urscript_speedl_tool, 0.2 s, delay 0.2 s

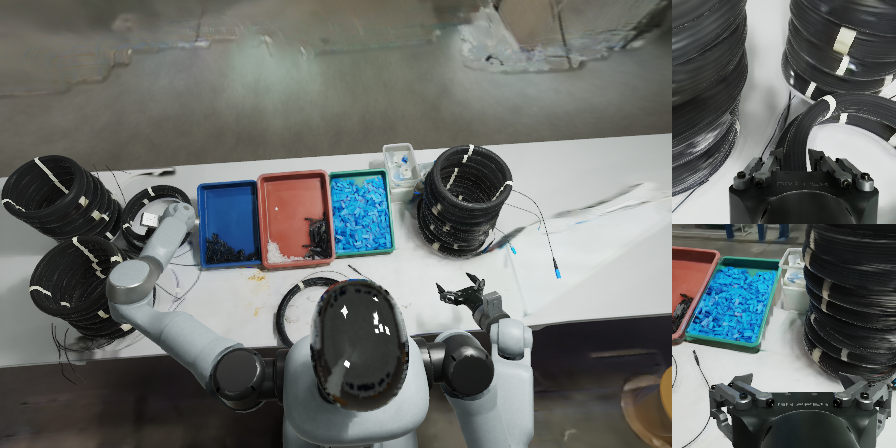R 346 1184 448, -26 57 78, 95 0 32, 102. L -712 1270 633, -70 70 12, 0 -16 99, 31. Camera 1371, -1 88 48, 100 2 0

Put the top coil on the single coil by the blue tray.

speedl(in_tool([0.000, 0.000, 0.000, 0.00, 0.00, 0.00]), a=5) # right
rq_move(0) # right
speedl(in_tool([0.000, 0.000, 0.000, 0.00, 0.00, 0.00]), a=5) # left
rq_move(255) # left
